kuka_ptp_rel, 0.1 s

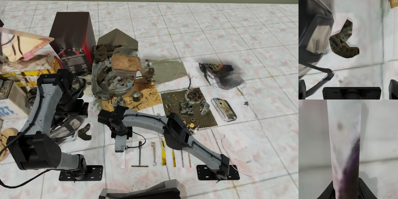R joints 70 147 135 -76 -1 -113, 173 142 14, 0 4 -100, -5 100 4, 20. L joints 4 79 77 -88 0 4, 216 344 181, 0 0 -100, 0 -100 0, 86. Camera -177 18 881, 57 -2 -82, -1 -100 1

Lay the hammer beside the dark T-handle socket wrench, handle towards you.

R: PTP_REL {A1 -0.01, A2 -0.68, A3 0.80, A4 -0.64, A5 0.02, A6 0.11}
R: GRIP(16.7)
L: GRIP(88.8)
